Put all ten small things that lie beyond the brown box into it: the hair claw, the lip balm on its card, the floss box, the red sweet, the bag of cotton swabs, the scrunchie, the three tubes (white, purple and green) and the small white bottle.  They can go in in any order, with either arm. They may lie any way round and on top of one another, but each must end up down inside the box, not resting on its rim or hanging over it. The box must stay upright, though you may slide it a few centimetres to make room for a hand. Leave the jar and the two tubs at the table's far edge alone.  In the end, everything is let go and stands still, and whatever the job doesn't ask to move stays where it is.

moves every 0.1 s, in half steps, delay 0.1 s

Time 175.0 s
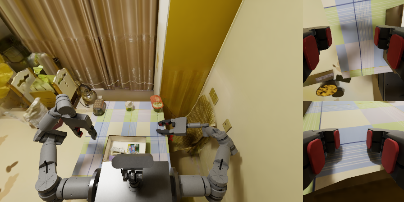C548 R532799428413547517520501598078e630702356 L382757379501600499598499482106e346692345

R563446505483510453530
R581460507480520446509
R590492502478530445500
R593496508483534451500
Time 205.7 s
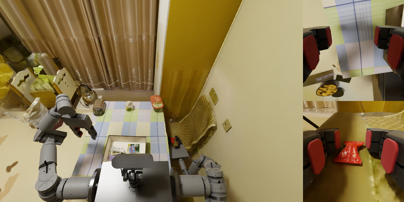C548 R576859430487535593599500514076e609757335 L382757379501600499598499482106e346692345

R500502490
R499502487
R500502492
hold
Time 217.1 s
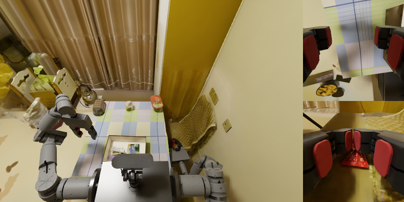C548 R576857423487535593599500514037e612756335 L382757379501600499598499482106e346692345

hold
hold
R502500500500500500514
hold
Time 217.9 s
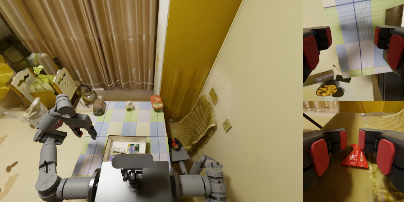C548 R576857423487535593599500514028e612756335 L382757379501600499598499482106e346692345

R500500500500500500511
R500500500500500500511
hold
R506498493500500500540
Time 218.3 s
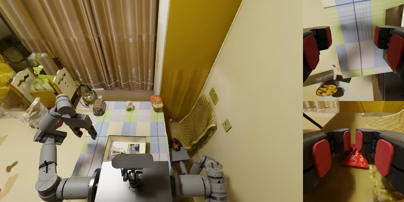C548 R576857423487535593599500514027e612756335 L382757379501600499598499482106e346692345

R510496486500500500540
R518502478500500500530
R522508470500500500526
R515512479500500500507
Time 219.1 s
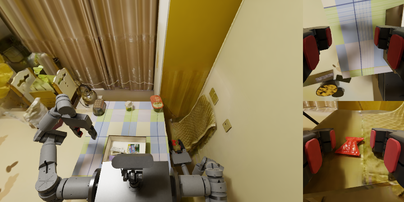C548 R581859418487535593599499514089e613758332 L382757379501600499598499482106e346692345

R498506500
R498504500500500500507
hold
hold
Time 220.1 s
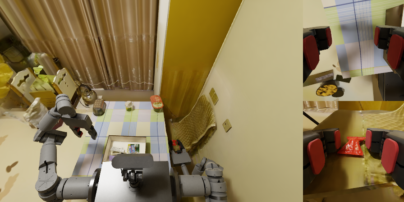C548 R580859418487534593599500514072e613759332 L382757379501600499598499482106e346692345

R501502502500500500507
hold
hold
hold
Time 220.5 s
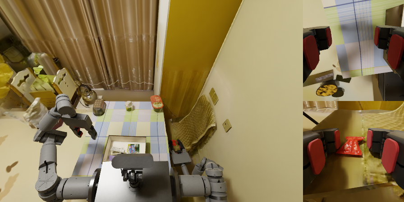C548 R580860418487534593599500514071e613759331 L382757379501600499598499482106e346692345

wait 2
R498500500500500500488
R498500501500500500488
R500502502
hold
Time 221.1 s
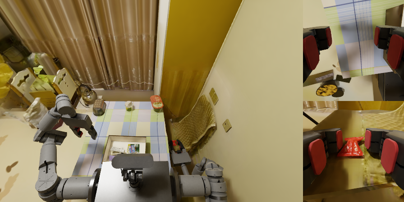C548 R580859419487534593599500514054e612759331 L382757379501600499598499482106e346692345

hold
hold
R500500500500500500505
hold
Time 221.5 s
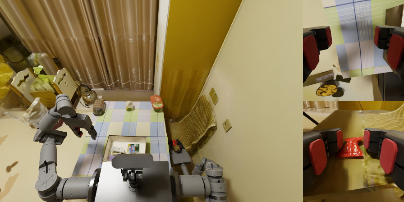C548 R580859419487534593599500514057e612759331 L382757379501600499598499482106e346692345

R502500500500500500505
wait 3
R500500498
R502500499
R504500499
R505500497
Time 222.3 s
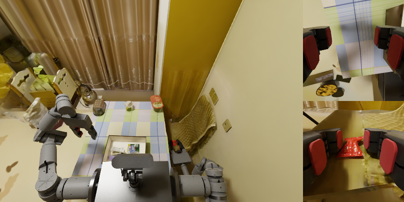C548 R580860419486534593599500514058e612759331 L382757379501600499598499482106e346692345

R505500497
R505500497
hold
hold
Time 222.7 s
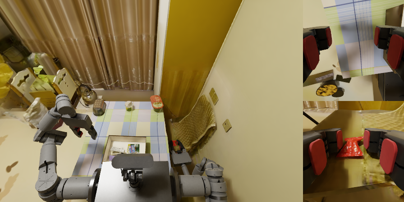C548 R581860418486534593599500515058e613759331 L382757379501600499598499482106e346692345

hold
hold
R500496500500500500495
R500494500500500500495
R500492500
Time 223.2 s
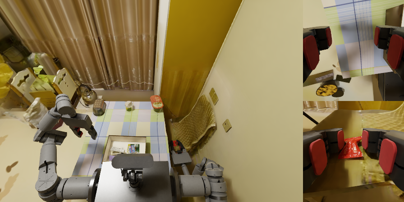C548 R581859418486535593599500514045e613758332 L382757379501600499598499482106e346692345

R500488500
R500486502500500500505
R500484502
R500486502
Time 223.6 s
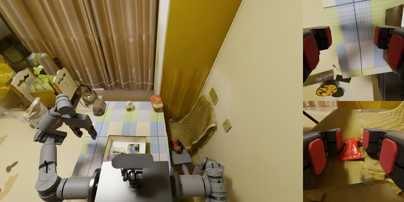C548 R581858417487536592599500514050e615757333 L382757379501600499598499482106e346692345

R500488502
R500492502502500500507
R500496502502500500508
R500500500
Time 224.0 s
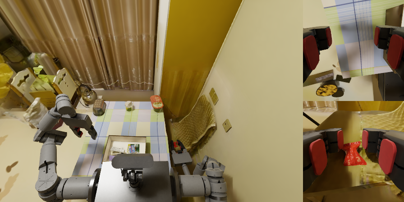C548 R582856417487535593599500514042e615756334 L382757379501600499598499482106e346692345

R500500500500500500505
R500498500500500500509
R500498502
hold
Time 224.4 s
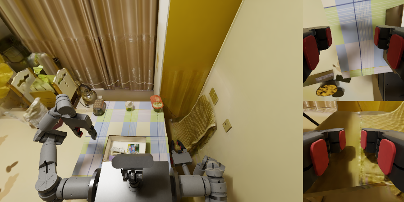C548 R582857417487535593599500514037e615756333 L382757379501600499598499482106e346692345

R498500500500500500511
hold
hold
R500498502500500500509
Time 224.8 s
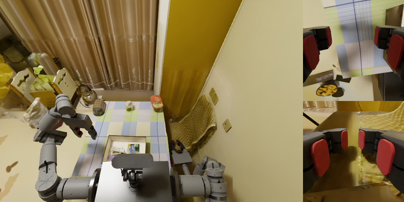C548 R582857417487535593599500514043e615756334 L382757379501600499598499482106e346692345

hold
hold
R500498500500500500509
R500498500502500500505
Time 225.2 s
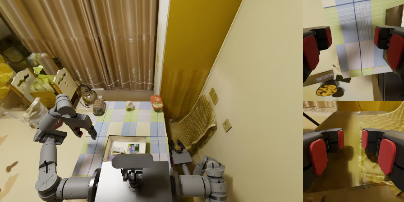C548 R582857417487535593599500514051e615756334 L382757379501600499598499482106e346692345

hold
R502498500500500500509
R500500500500500500507
hold
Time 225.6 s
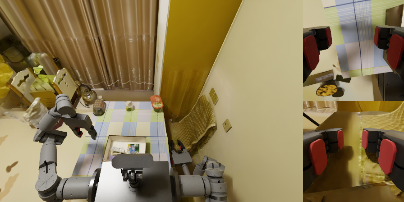C548 R582857417487535593599500514046e615756333 L382757379501600499598499482106e346692345

R498500500500500500507
R498500500500500500509
hold
R500500500500500500505
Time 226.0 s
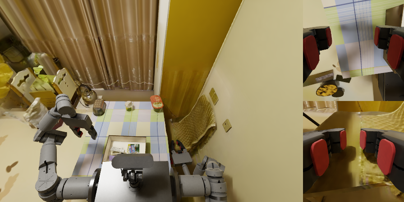C548 R582856417487535593599500514041e615757333 L382757379501600499598499482106e346692345

R500500500500500500508
hold
hold
R500500500500500500511
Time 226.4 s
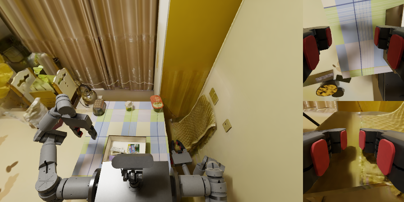C548 R582856417487535593599500514045e615757333 L382757379501600499598499482106e346692345

hold
hold
R500500500500500500512
hold
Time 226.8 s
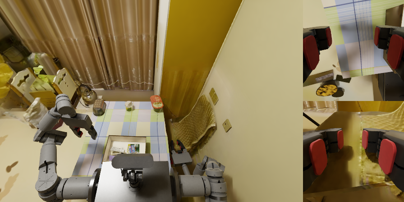C548 R582856417487535593599500514050e615757333 L382757379501600499598499482106e346692345

hold
R500500500500500500508
hold
hold
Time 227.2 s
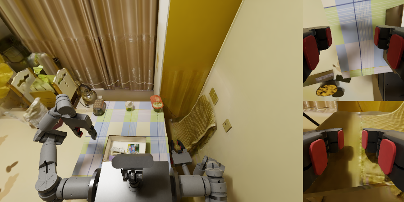C548 R582856417487535593599500514043e615757333 L382757379501600499598499482106e346692345

R500500500500500500509
R500500500500500500507
hold
R500500500500500500507
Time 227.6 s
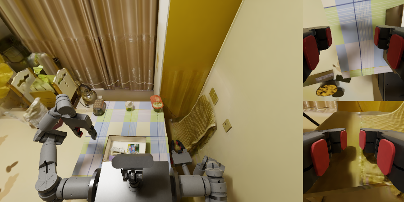C548 R582856417487535593599500514046e615757333 L382757379501600499598499482106e346692345

R500500500500500500507
hold
R500500500500500500505
R500500500500500500509
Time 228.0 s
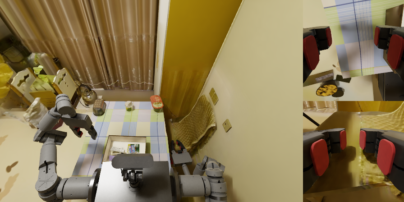C548 R582856417487535593599500514052e615757333 L382757379501600499598499482106e346692345

R500500500
hold
R500500500500500500511
hold
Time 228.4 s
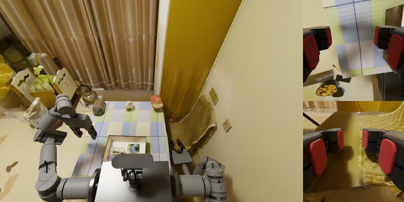C548 R582856417487535593599500514048e615757333 L382757379501600499598499482106e346692345

hold
R500500500500500500512
hold
hold
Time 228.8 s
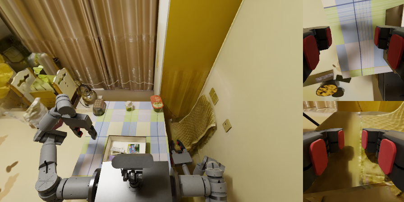C548 R582856417487535593599500514034e615757333 L382757379501600499598499482106e346692345

R500500500500500500509
hold
hold
R503486511482498498540
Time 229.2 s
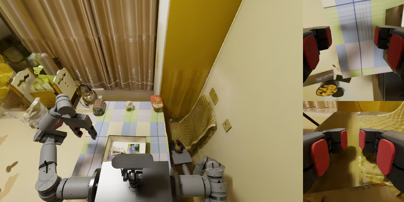C548 R582856417487535593599500514050e618751337 L382757379501600499598499482106e346692345

R507472520467498494540
R512446534456496493535
R514422551449496491524
R513420540453496490507
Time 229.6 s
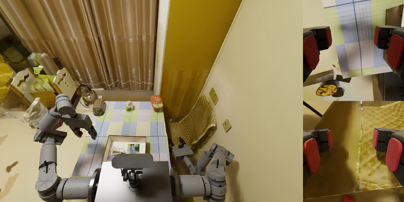C548 R583850421487559579599499517103e627728349 L382757379501600499598499482106e346692345

R510408544465496493500
R507410531468496494500
R501418511468496494500
R498410510470494495500
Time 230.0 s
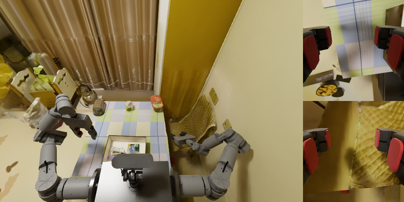C548 R585830429489581557598499521106e631683353 L382757379501600499598499482106e346692345

R496406507473494493500e411340484
R488416497474492496500e391364483
R493418502477494494500
R493434496481492495500
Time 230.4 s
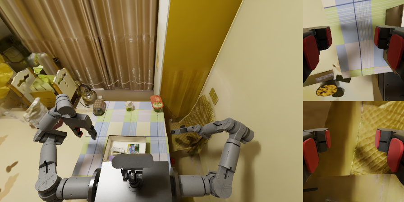C548 R583812429490591539597500526106e616657350 L382757379501600499598499482106e346692345

R496446501486494497500
R498466500492498498500
R500478502496498499500e468486494
R498490500e480494499
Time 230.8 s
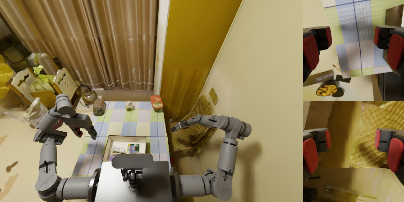C548 R583805429490594532596500529106e606649347 L382757379501600499598499482106e346692345

R498496501
hold
hold
R501512486
R504522474
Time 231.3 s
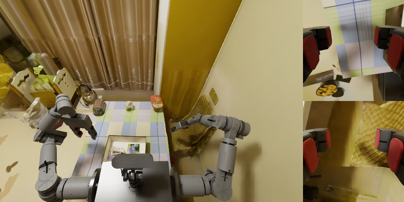C548 R582804428490594532596501529106e605648347 L382757379501600499598499482106e346692345

R506540452500502500500
R507558430498504500500
R510562426
R507566419500504500500
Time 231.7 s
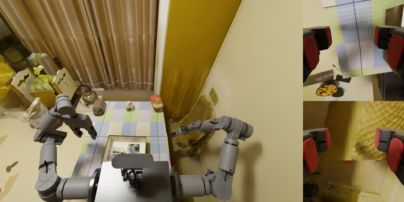C548 R584816415491595531596501527106e612652348 L382757379501600499598499482106e346692345

R512564427
R511566422500504500500
R509558430
R507550440
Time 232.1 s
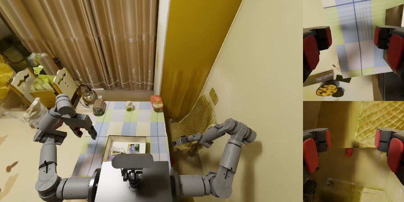C548 R586828400492595531597500525106e621660350 L382757379501600499598499482106e346692345

R505532462500502500500e510530511
R503518478e496514507
R500510490
hold
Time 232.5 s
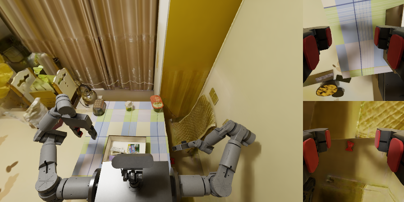C548 R586834392492594532597501524106e625667352 L382757379501600499598499482106e346692345

hold
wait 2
R502512492
R502526484500502500500
R505550472
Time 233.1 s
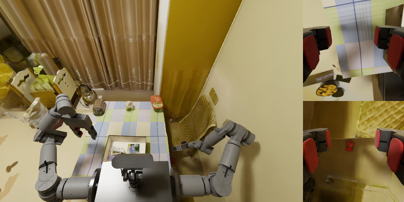C548 R587836391492594532597500524106e625670353 L382757379501600499598499482106e346692345

R506572458498504500500
R504580460500506500500
R506586458
R503586470500504500500e484590517
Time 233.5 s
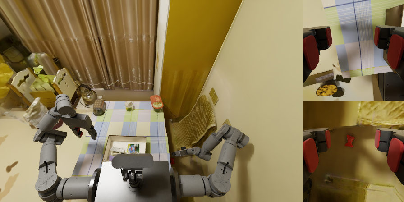C548 R587851383493595532598500521106e626685357 L382757379501600499598499482106e346692345

R500592473500506500500e474592514
R496592483
R495590486502504500500
R496592483
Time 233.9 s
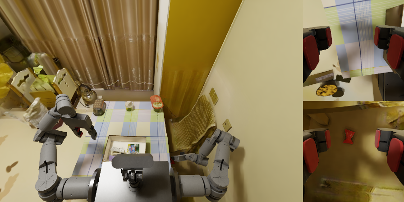C548 R588870380494594533599500517106e623705358 L382757379501600499598499482106e346692345

R495590486502504500500
R493592486502506500500
R492594492502506500500
R487586501502506500500
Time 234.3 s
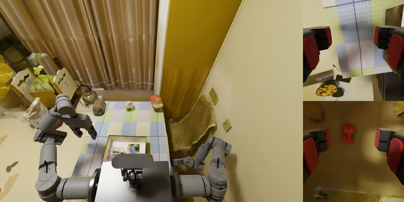C548 R588889379496593535599499513106e618724356 L382757379501600499598499482106e346692345

R485576511504506501500
R482566508502506500500
R485556511502506500500e459546482
R485542509e465536485
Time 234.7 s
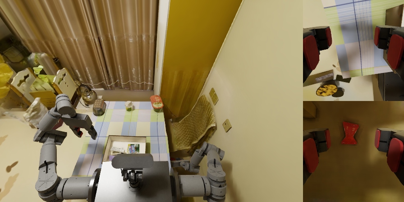C548 R584904381497593538600500509106e611738351 L382757379501600499598499482106e346692345

R486534507502502500500
R491522504
R496514501
R498508500
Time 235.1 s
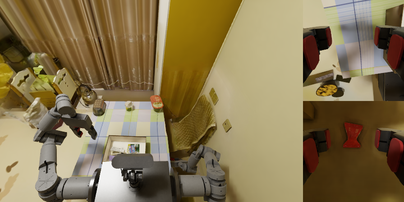C548 R582910383497592539600500508106e606743348 L382757379501600499598499482106e346692345

hold
hold
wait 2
R501508506500504500500
R500516510
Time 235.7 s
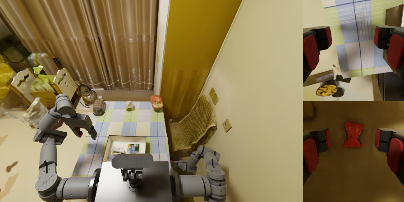C548 R582911383497592539600500507106e606744348 L382757379501600499598499482106e346692345

R497520512
R498520510500504500500
R498518508
R498516508
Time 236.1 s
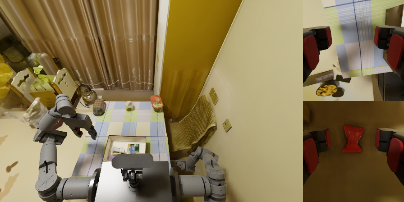C548 R582915387498592540600500504106e603748346 L382757379501600499598499482106e346692345

R499512506
R499510504500502500500
R497506503
R500504502
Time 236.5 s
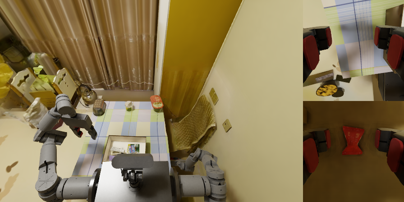C548 R582917388499592540600500504106e602749344 L382757379501600499598499482106e346692345

hold
hold
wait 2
R500502500500500500466
R498504500500500500466
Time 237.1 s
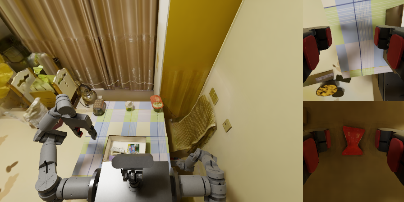C548 R582918388499592540600500503085e602750344 L382757379501600499598499482106e346692345

R500506500500500500507
R500506500500500500507
R500506500
R498506500500500500506
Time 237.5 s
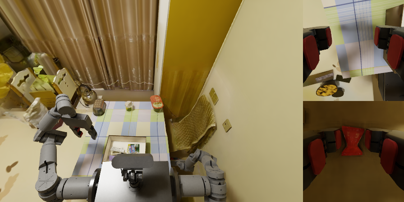C548 R582919388499592540600500503069e602751343 L382757379501600499598499482106e346692345

R499504498500500500506
R500504500
R500504500498500500505
R500500500500500500500
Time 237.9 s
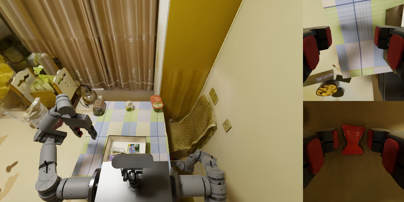C548 R582919387499592540600500503073e601751343 L382757379501600499598499482106e346692345

R500500500
R500502498500500500508
hold
hold
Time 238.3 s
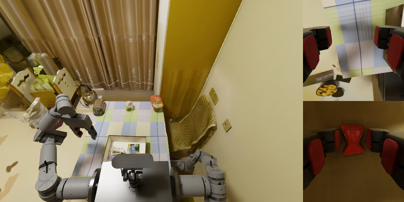C548 R583919388500592540600499502063e602751343 L382757379501600499598499482106e346692345

R500500500500500500510
hold
hold
R500500500500500500511
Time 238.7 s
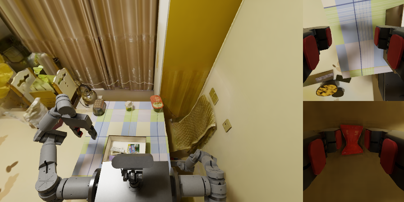C548 R583919388500592540600499502076e602751343 L382757379501600499598499482106e346692345

hold
hold
R500500500500500500512
hold
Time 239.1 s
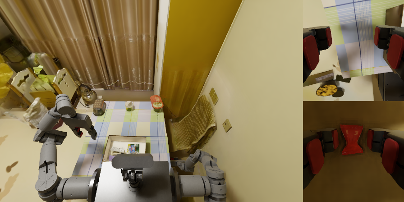C548 R583919388500592540600499502075e602751343 L382757379501600499598499482106e346692345

hold
R500500500500500500511
hold
hold
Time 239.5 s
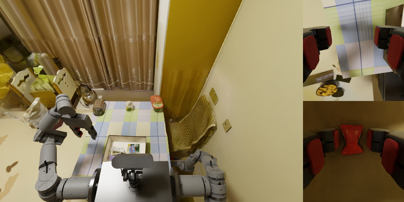C548 R583919387500592540600499502061e602751343 L382757379501600499598499482106e346692345

R500498500500500500508
R500500500
hold
R500500500500500500509
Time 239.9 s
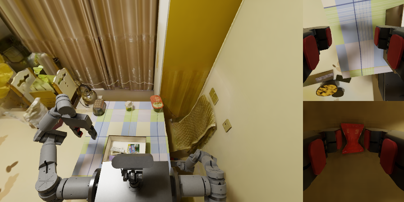C548 R583919387500592540600499502068e602751343 L382757379501600499598499482106e346692345

hold
hold
R500500500500500500507
hold
